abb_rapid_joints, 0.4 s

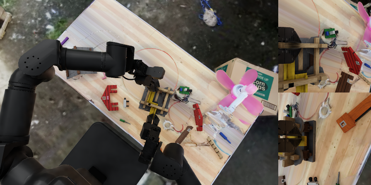R joints -53 -45 65 -122 55 -39 82, 409 -52 109, 49 16 -86, -34 94 -2, 6. L joints -98 33 -109 -84 73 40 -26, 545 33 111, 17 -47 -87, -94 -34 0, 12. Camera 342 -12 985, 14 11 -98, 62 -78 0
T_ROB_R: MoveAbsJ [-52.9,-44.7,64.8,-121.9,55.3,-39.0,81.9], vmax, fine, tool0;
T_ROB_R: g_MoveTo 5.6;
T_ROB_L: MoveAbsJ [-98.1,33.4,-109.1,-84.1,72.6,39.9,-25.6], vmax, fine, tool0;
T_ROB_L: g_MoveTo 12.1;

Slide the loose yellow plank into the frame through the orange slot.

T_ROB_R: MoveAbsJ [-54.0,-43.3,65.0,-119.4,55.3,-40.0,81.3], vmax, fine, tool0;
T_ROB_R: g_MoveTo 0.0;
T_ROB_L: g_MoveTo 0.0;
